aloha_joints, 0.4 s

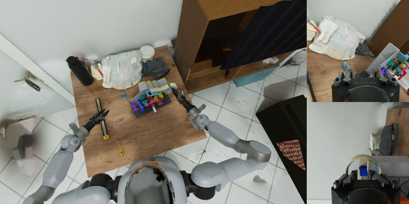R joints -28 23 -47 101 152 4 -29, 567 -186 192, 83 56 0, 1 -2 -100, 28. L joints -65 24 128 -108 -88 12 25, 459 287 170, 74 -61 -28, -39 -73 56, 47. Camera 78 -21 1264, 36 -2 -93, -8 -100 -1
[-1.140, 0.424, 2.240, -1.888, -1.538, 0.205, 0.440, 0.46, -0.481, 0.408, -0.827, 1.756, 2.650, 0.067, -0.510, 0.28]

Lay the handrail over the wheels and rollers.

[-1.109, 0.333, 2.191, -1.850, -1.337, 0.171, 0.508, 0.51, -0.529, 0.307, -0.841, 1.811, 2.647, 0.055, -0.586, 0.33]
